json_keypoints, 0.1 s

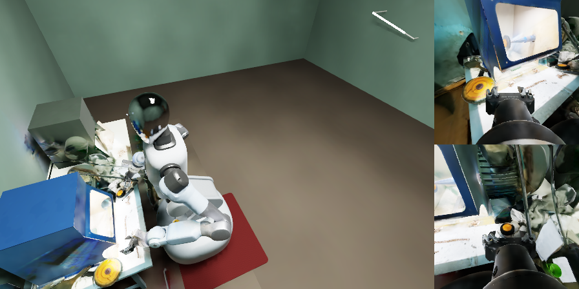R 322 -266 100, 58 -6 -81, -15 -99 -3, 85. L 366 151 69, 72 -38 -58, -48 -87 -2, 71. Camera 41 835 1366, -28 -68 -68, -93 38 0
{"right": {"points": [252.2, -258.5, 197.5, 330.2, -214.3, 102.0, 314.4, -317.9, 98.7]}, "left": {"points": [280.2, 196.8, 138.7, 344.0, 110.9, 67.8, 388.3, 190.9, 69.8]}}

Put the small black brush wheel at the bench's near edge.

{"right": {"points": [263.6, -249.9, 185.5, 339.6, -209.3, 87.2, 320.1, -311.0, 84.7]}, "left": {"points": [298.6, 192.1, 127.4, 355.6, 104.9, 52.4, 403.5, 182.6, 54.1]}}
